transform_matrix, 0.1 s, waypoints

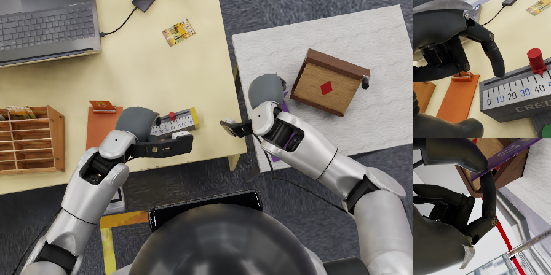R 408 -250 106, 9 -62 -78, 98 19 -4, 0, tips 49 122 88, 41 127 115, 16 103 60, 2 115 66, -20 114 63. L 372 64 115, -16 -3 -99, -92 37 13, 50, tips 57 -98 113, 46 -163 113, 21 -111 51, 1 -118 56, -19 -119 55. Camera 153 -28 1260, 16 -3 -99, -19 -98 0
right matrix: -0.172 0.981 0.087 0.408 0.762 0.189 -0.619 -0.250 -0.624 -0.040 -0.780 0.106; gripper: 0.000; thumb: 0.049 0.122 0.088; index: 0.041 0.127 0.115; middle: 0.016 0.103 0.060; ring: 0.002 0.115 0.066; little: -0.020 0.114 0.063
left matrix: -0.366 -0.918 -0.156 0.372 -0.927 0.374 -0.028 0.064 0.084 0.134 -0.987 0.115; gripper: 0.050; thumb: 0.057 -0.098 0.113; index: 0.046 -0.163 0.113; middle: 0.021 -0.111 0.051; ring: 0.001 -0.118 0.056; little: -0.019 -0.119 0.055

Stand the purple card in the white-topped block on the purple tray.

right matrix: -0.182 0.979 0.090 0.406 0.751 0.197 -0.630 -0.250 -0.635 -0.046 -0.771 0.100; thumb: 0.049 0.121 0.089
left matrix: -0.364 -0.918 -0.156 0.372 -0.928 0.373 -0.029 0.064 0.085 0.134 -0.987 0.115; gripper: 0.048
